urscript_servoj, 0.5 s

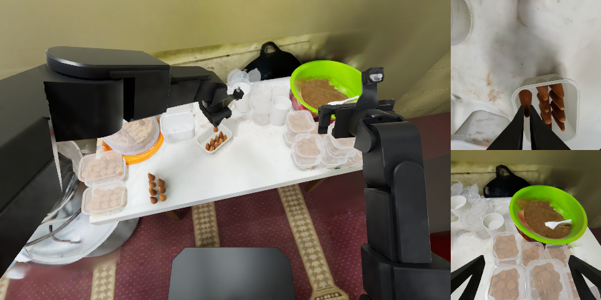R joints -1 10 -3 -116 -4 2 59, 548 -258 249, 85 -6 -52, 1 -99 12, 99. L joints 65 -6 -106 40 78 -14 -57, 647 60 65, 2 0 -100, -83 -56 -2, 7. Torso joints 0. Base. Camera 218 25 623, 50 0 -87, 0 -100 0
servoj([-0.0259, 0.1681, -0.0452, -2.0268, -0.0665, 0.0277, 1.0296]) # right
rq_move(2) # right
servoj([1.1427, -0.1079, -1.8575, 0.7032, 1.3543, -0.2516, -0.9993]) # left
rq_move(238) # left
set_torso([0.000])
set_base([0.000, 0.000, 0.0000])

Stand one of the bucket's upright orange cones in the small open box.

servoj([1.1258, -0.0904, -1.8625, 0.6555, 1.3493, -0.2713, -0.9840]) # left
rq_move(251) # left
set_base([0.000, 0.000, 0.0005])
